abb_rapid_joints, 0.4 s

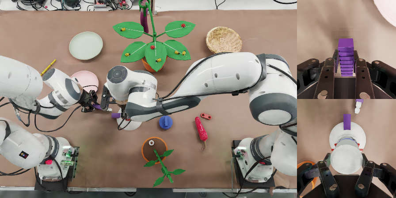R joints 49 33 28 -93 -16 123 -5, 190 135 163, -3 2 -100, 100 -3 -3, 65. L joints -31 -1 -6 -166 -72 160 -42, 244 329 42, -10 -32 -94, 97 -25 -2, 23. Camera -84 17 1053, 35 1 -94, 0 -100 -1
T_ROB_R: MoveAbsJ [49.5,33.1,27.6,-93.0,-15.8,123.4,-5.3], vmax, fine, tool0;
T_ROB_R: g_MoveTo 65.1;
T_ROB_L: MoveAbsJ [-31.3,-1.2,-5.8,-166.5,-72.1,160.3,-42.4], vmax, fine, tool0;
T_ROB_L: g_MoveTo 23.4;

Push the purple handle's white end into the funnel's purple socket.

T_ROB_R: MoveAbsJ [49.7,34.3,27.4,-93.1,-16.3,124.7,-5.0], vmax, fine, tool0;
T_ROB_R: g_MoveTo 24.8;
T_ROB_L: g_MoveTo 0.0;
